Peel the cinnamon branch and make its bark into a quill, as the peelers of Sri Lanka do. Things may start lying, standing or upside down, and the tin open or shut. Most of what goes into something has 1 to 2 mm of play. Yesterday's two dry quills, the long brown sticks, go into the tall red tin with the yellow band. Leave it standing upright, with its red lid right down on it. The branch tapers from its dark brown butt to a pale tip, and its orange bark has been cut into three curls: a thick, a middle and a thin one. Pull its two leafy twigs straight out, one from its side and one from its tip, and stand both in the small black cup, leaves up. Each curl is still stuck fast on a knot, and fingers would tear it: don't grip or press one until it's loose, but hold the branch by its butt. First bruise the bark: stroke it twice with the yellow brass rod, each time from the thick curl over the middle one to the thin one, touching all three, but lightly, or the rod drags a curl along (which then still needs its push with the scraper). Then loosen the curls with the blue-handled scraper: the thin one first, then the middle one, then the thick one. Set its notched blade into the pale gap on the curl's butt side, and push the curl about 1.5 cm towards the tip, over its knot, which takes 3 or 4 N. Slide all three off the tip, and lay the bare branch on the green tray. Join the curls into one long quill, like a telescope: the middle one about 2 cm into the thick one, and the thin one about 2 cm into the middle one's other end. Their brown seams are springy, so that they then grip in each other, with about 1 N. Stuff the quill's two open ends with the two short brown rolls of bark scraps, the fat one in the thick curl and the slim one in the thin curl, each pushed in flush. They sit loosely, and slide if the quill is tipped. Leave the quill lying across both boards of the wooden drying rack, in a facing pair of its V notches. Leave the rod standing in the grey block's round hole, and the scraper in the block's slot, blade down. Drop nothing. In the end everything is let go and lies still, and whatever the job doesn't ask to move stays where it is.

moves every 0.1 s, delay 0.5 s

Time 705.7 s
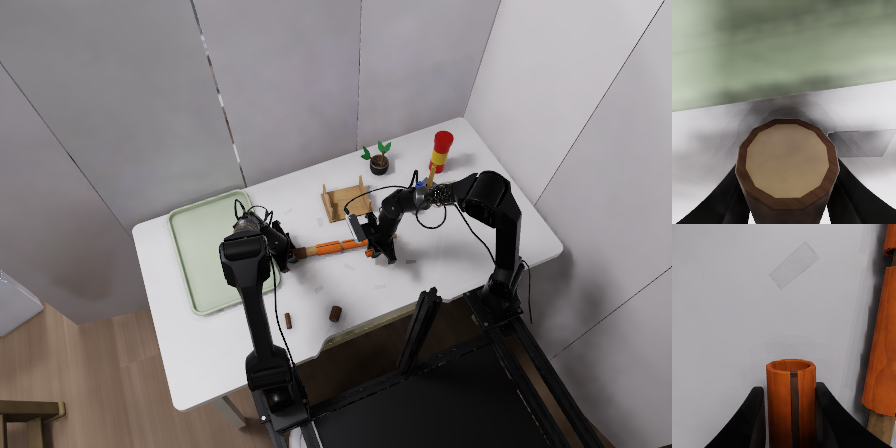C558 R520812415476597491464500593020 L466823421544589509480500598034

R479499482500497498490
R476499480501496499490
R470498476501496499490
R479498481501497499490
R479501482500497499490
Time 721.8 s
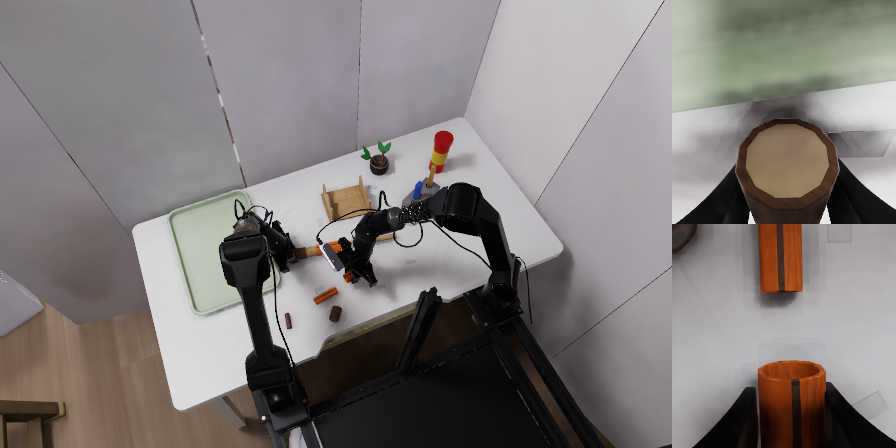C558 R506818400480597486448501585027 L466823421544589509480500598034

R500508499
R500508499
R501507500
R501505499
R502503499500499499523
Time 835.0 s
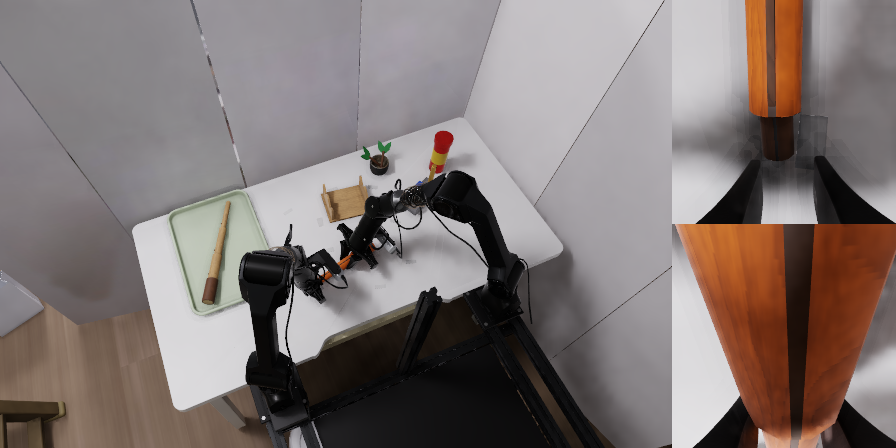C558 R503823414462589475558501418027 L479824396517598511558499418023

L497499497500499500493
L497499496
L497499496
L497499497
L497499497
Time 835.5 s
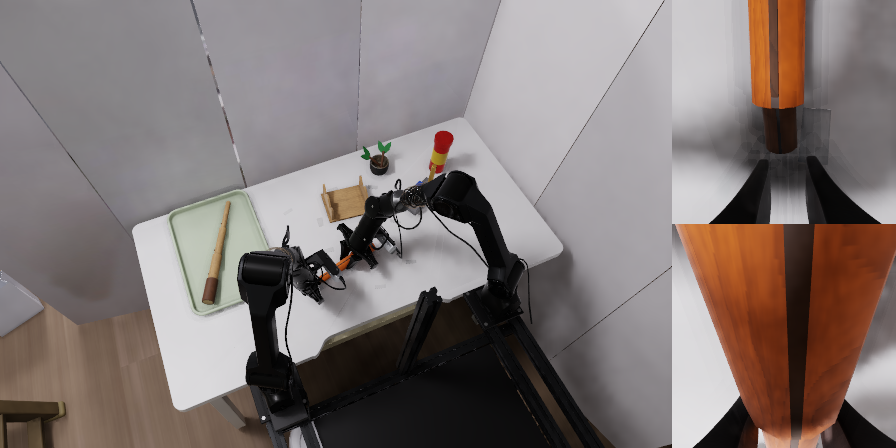C558 R503823414462589475558501418027 L478824396517598512557500418016

L499499498
L500499499
L503498502
L505498504
L507498506
L508499505
L505501502
L504501501
L504501501
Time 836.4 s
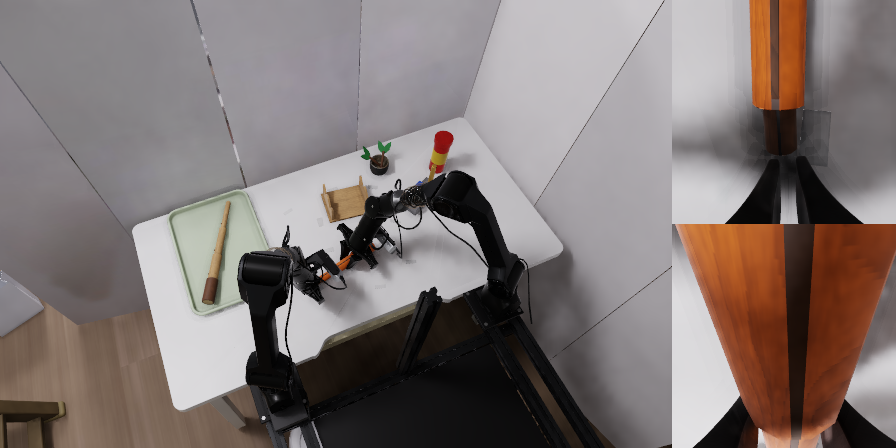C558 R503823414462589475558501418027 L478824396517598512558500419006

L504501500
L504501500
L504501500
L503501500
L502502499
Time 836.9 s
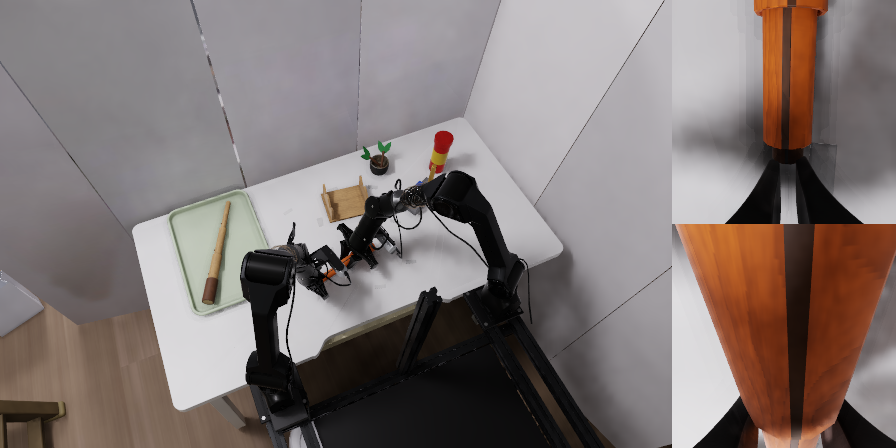C558 R503823414462589475558501418027 L481823400517597514559502419006

hold
hold
hold
hold
L499499498
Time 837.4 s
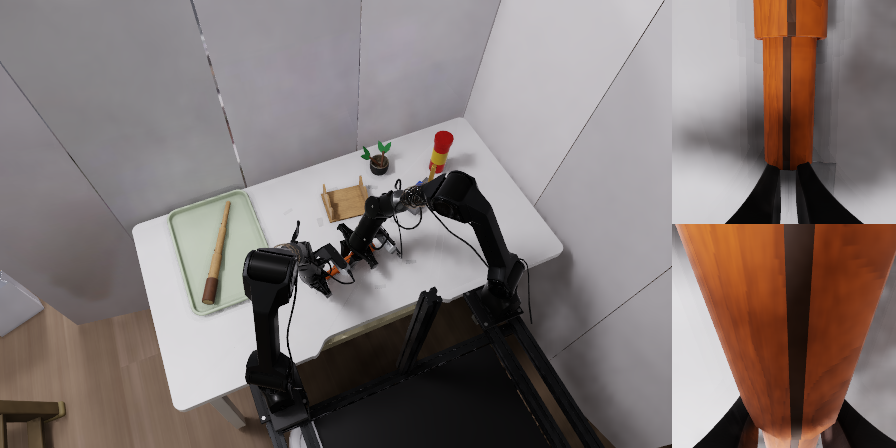C558 R503823414462589475558501418027 L483823401517598514559501419006

L497499497
R500497500 L493494494
R500495499 L490490492
R500489501 L484480487499501500508
R500483503 L479473482499501500508
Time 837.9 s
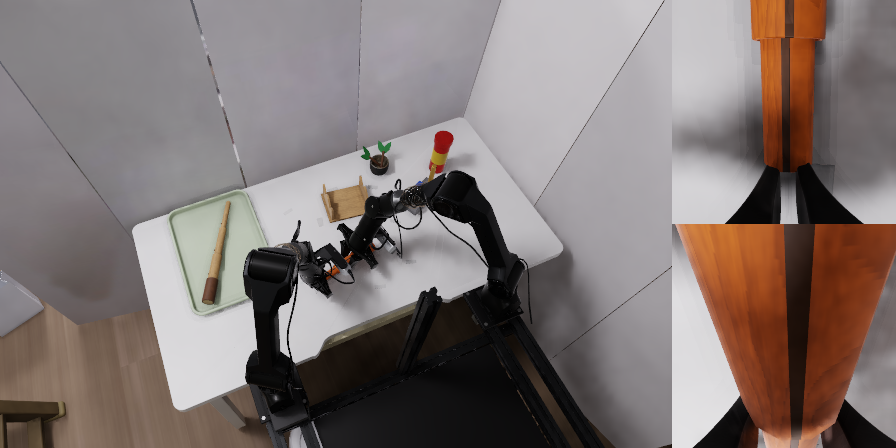C558 R503823414462589475558501418027 L483824401517598513559501419006

R499477510500501501490 L475469478499501500523
R498475516501503501490 L473468476499501500519
R498478517501503501490 L477476479498501501510
R499478526502505501490 L476479478498501501513
R500476533501506500490 L474480476498501501512
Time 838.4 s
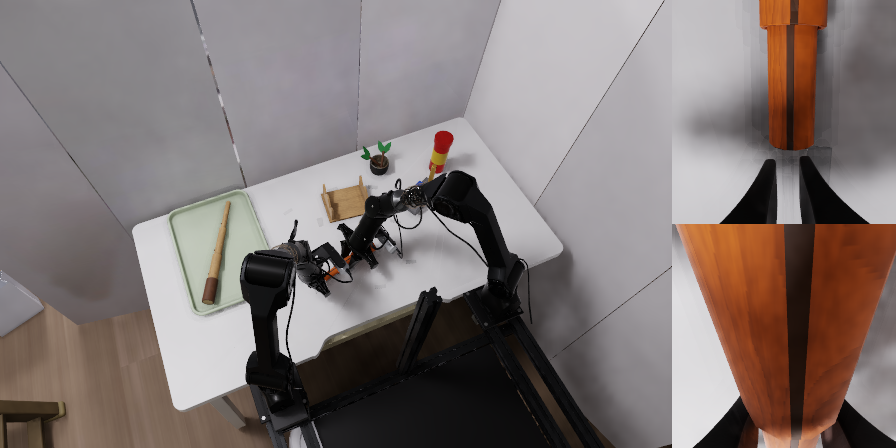C558 R504822414463589474557500418027 L481819400517597514559501419012

R500474540501508500490 L478483478499501500507
R501472543502508500490 L483488482
R501480530502506501490 L490494487
R501481531502506501490 L494498491
R500482535501506500490 L497500493
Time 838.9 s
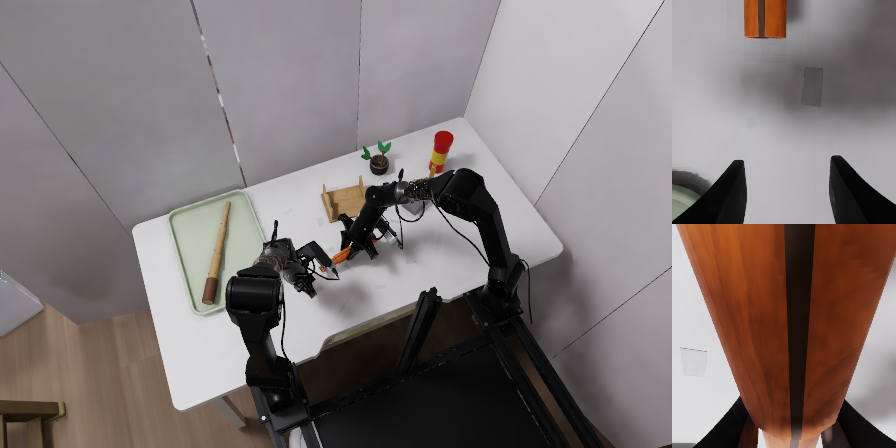C558 R504815419462589475554500416027 L473808394518597514559501419041

R499485528501505500490 L498500493
R501490533501506500490 L498500493
R502494536501507499490 L498500493
R502496529500506499490 L498501494
R502497530501506499490 L498501494
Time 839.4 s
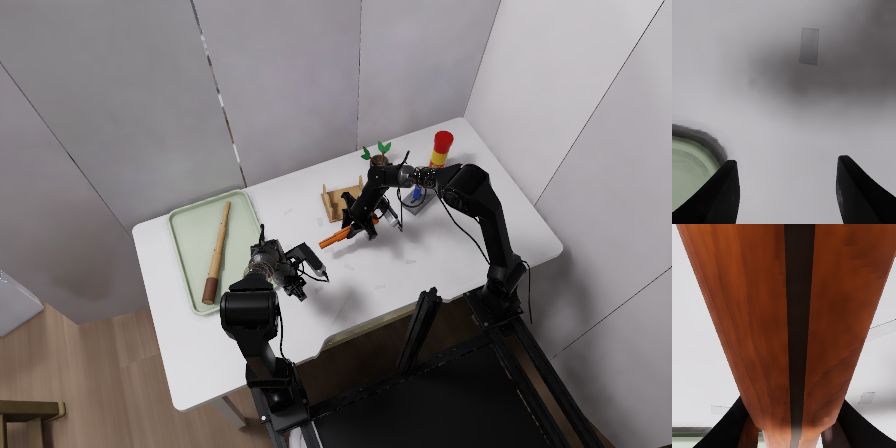C558 R504807433460590480546501411027 L468804390518597514558501419045

R502498529501506499490 L498501494
R501498530501506500490 L498501494
R501498522501504500490 L498501494
R501498519500503500490 L499500495
R500498517500503500490 L499500497
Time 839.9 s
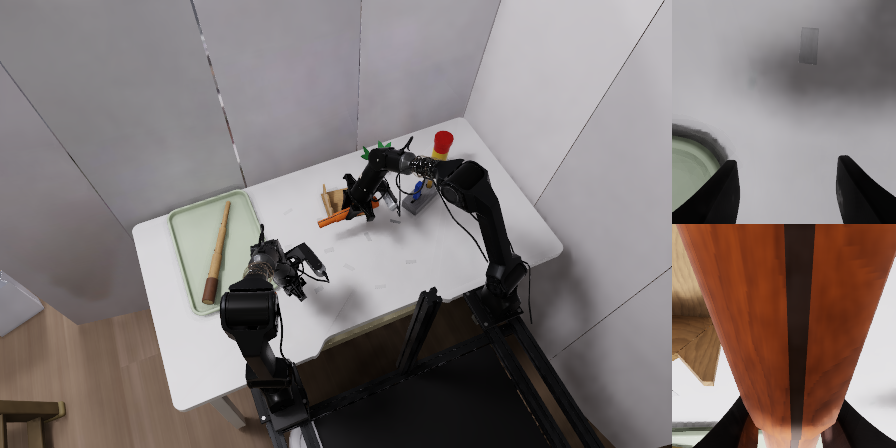C558 R504803446459590484538501408027 L468803390518597514558501419045

R500498517500503500490
R501498516501503500490
R501498514
R501498512
R501498512501502500490
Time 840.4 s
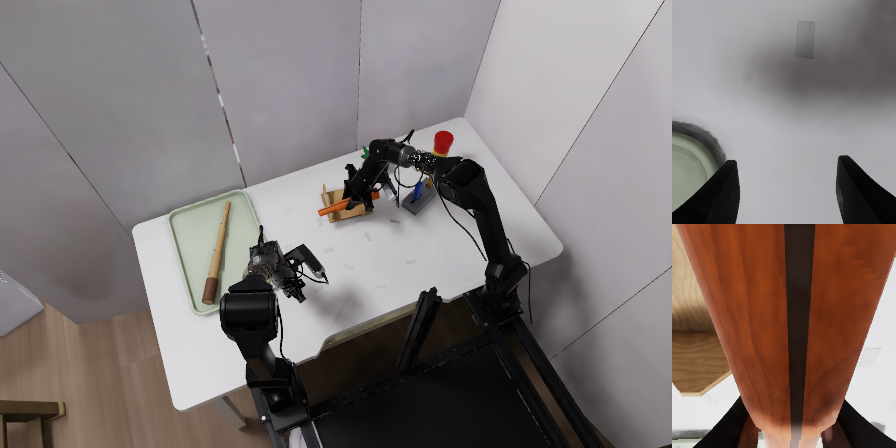C558 R505803454459590487533501406027 L467804389518598513558500418045

R501498512
R501498512501503500490
R501498509
R501498506
R500498505
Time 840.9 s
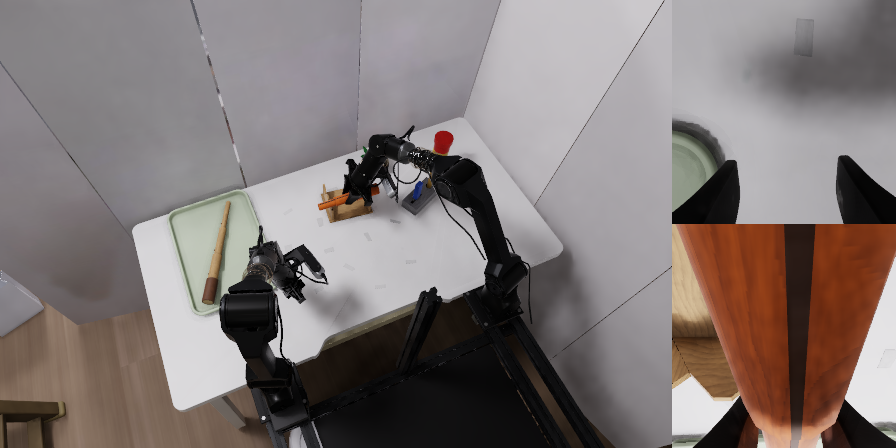C558 R505803459459590488530501405027 L467804389518598513558500418045

R500498505
R500498504
R501499504
R501499504
R500498504
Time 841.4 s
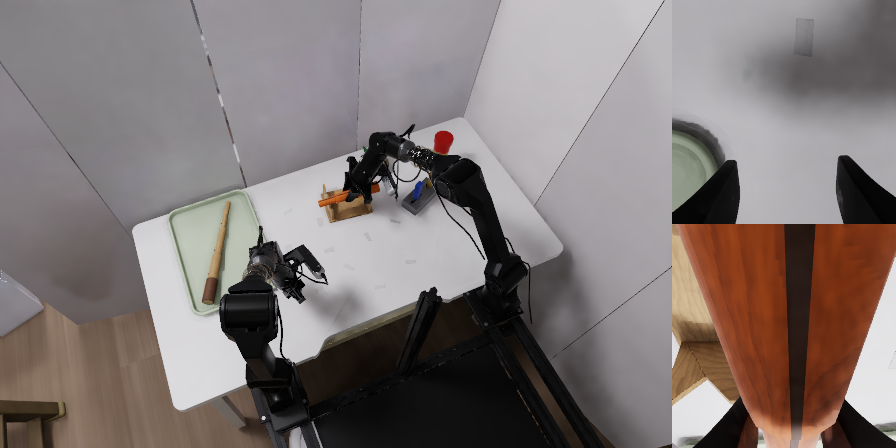C558 R505803461459590489528501404027 L467804389518598513558500418045

R501498504
R501498504
R500499504
R501499504
R501498504
R500498504
R500499504
R501498504
R501498504
R500498504
R500499504
R501499504
R500498504
R500498504
R501498504
R501498504
R500498504
R500500504
R500501504
R500505504
R500508504
R499511504
R499512504
R499512504
R499508503
R498507503
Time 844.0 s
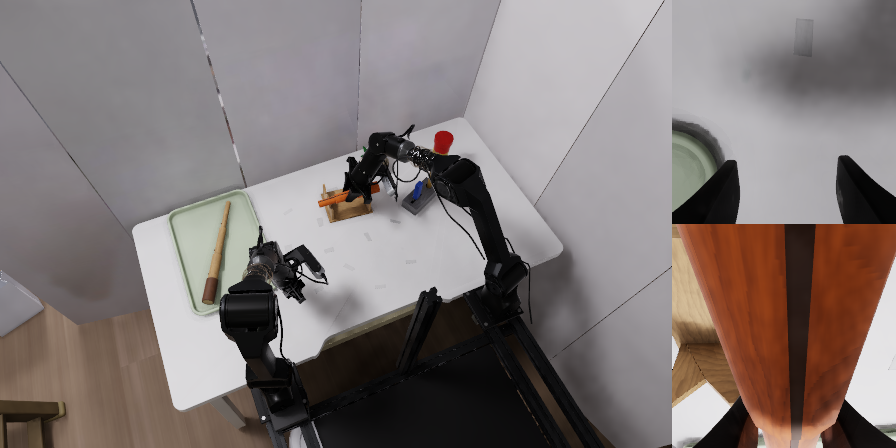C558 R505804461459591488528500404027 L467804389518598513558500418045

R497507503
R497507503
R497506503
R497505502
R498503502
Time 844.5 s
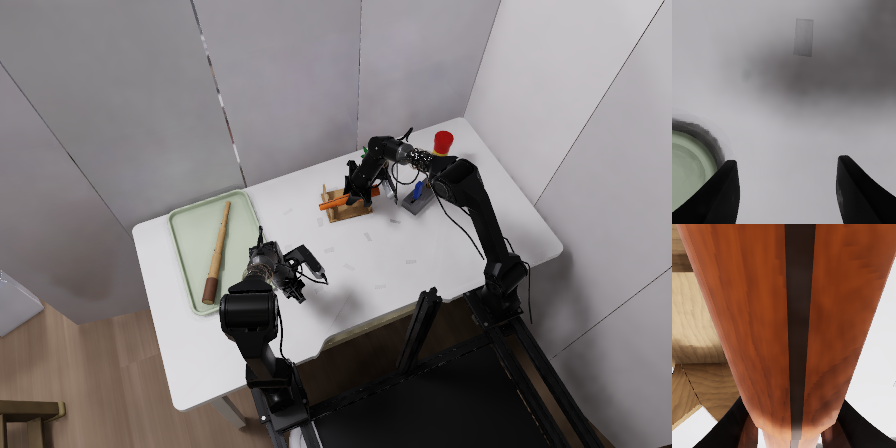C558 R505808461460591488528500404027 L467804389518598513558500418045

R498502502
R499502501500501501521
R499502501500501501521
R499502501500501501515
R498502501
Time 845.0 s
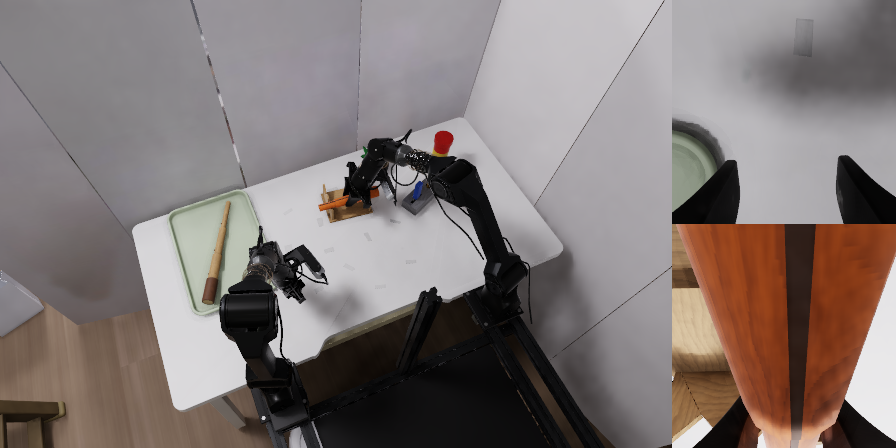C558 R505810461460591489528500404027 L467804389518598513558500418045

R498501502
R499501502
hold
hold
hold
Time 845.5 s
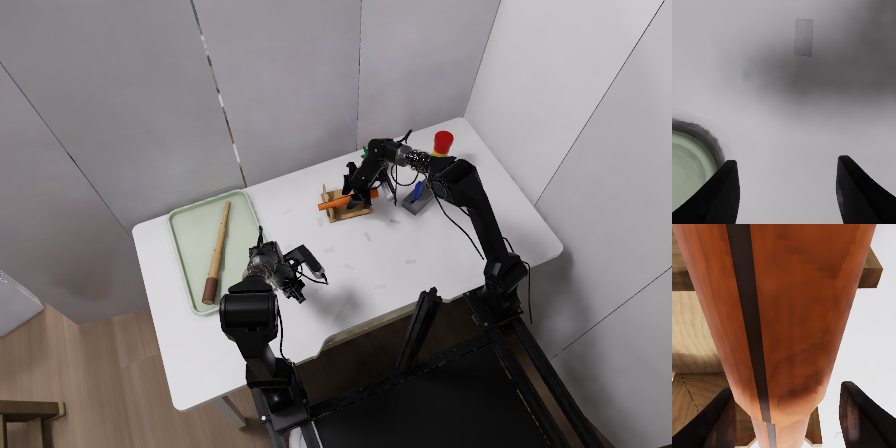C558 R505810461460591489528500404047 L467804389518598513558500418045

R499501501
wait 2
R501497501
R503493501
R507483502
R510473504
R512465503
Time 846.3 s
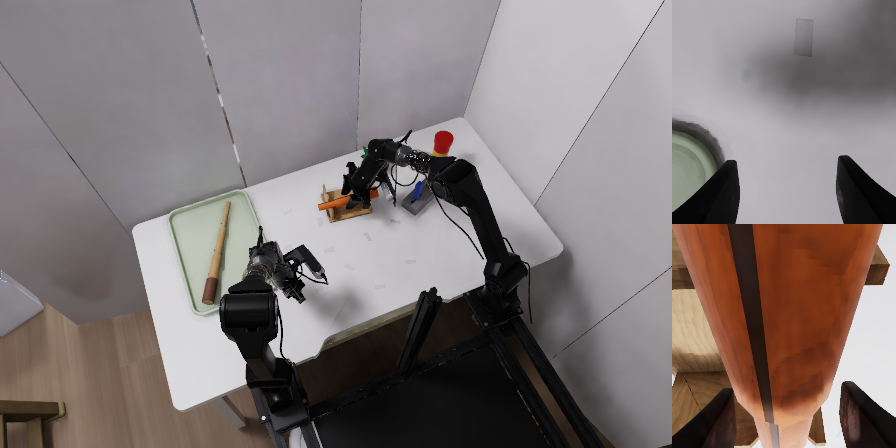C558 R505811461459591489527501404047 L467804389518598513558500418045

R513463503
R511469503
R509475503
R506484503
R504489502
R503492502
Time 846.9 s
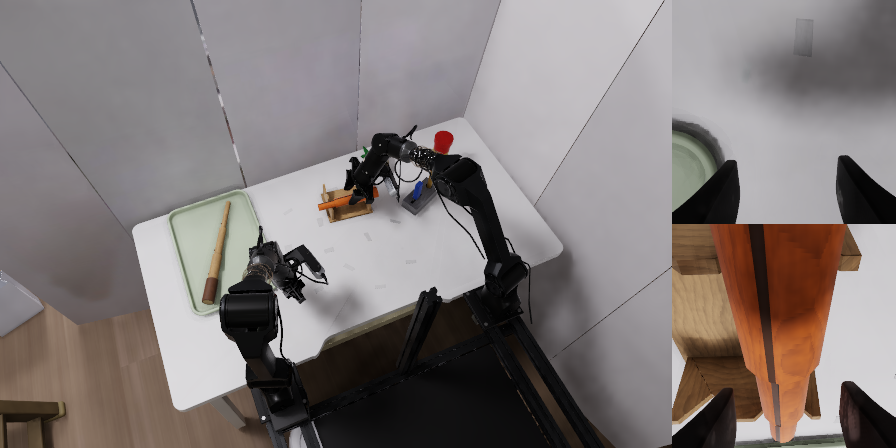C558 R507804462458590489527500404047 L467804389518598513558500418045

R502493502
R502493502
R502493502
R502493502
R502493502
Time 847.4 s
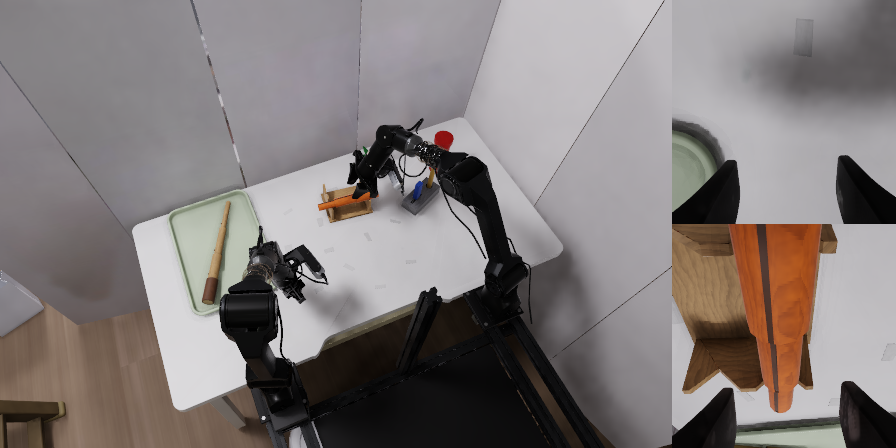C558 R509798463458590488527500404047 L467804389518598513558500418045

R502493502
R502493502
R502493502
R502493502
R502494502
R501496502
R500498501
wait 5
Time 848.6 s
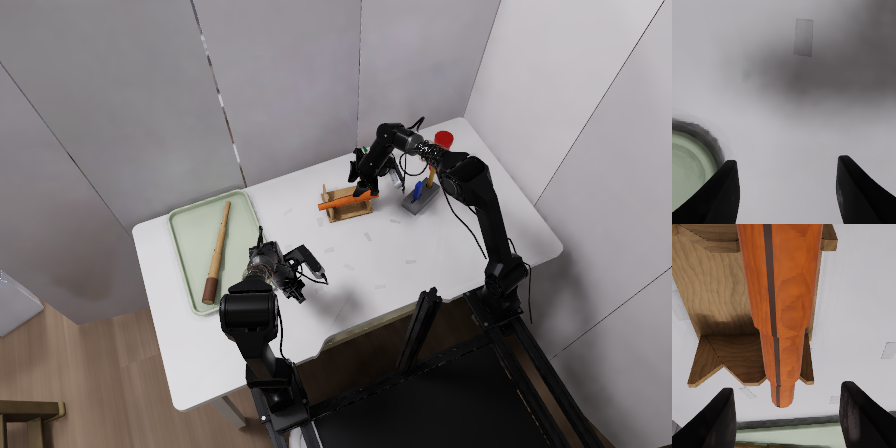C558 R510797463459590489527501404047 L467804389518598513558500418045

hold
hold
hold
hold
hold
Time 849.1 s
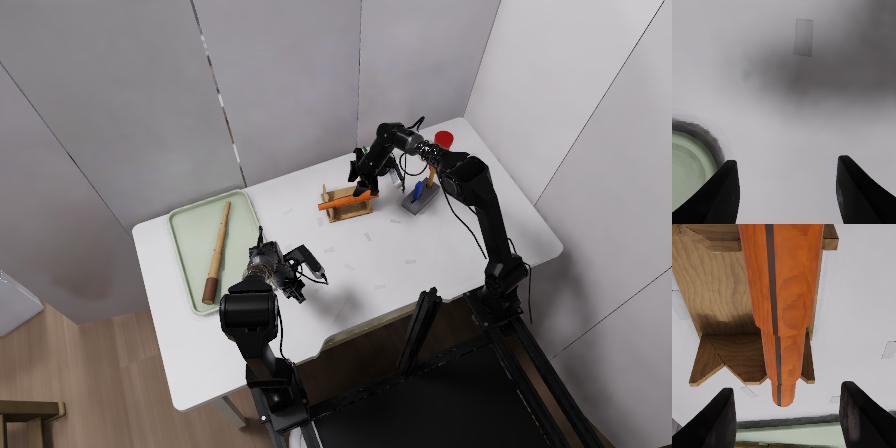C558 R510797463458590489527501404047 L467804389518598513558500418045

hold
hold
hold
hold
hold
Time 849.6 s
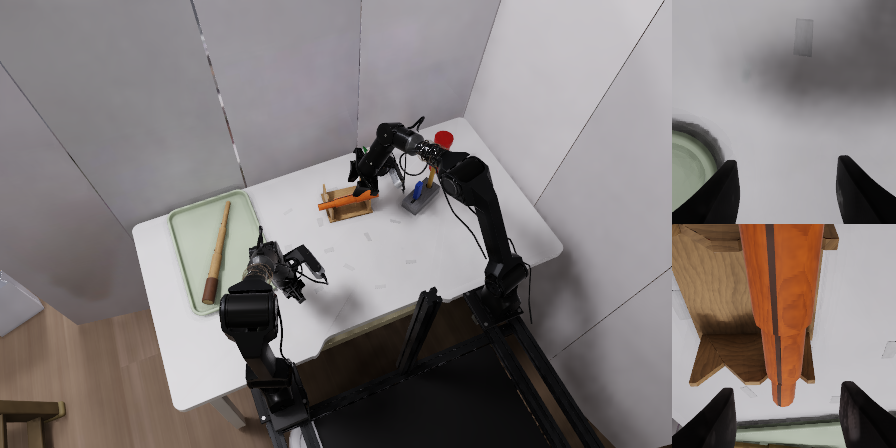C558 R510797463458590489527501404047 L467804389518598513558500418045

done
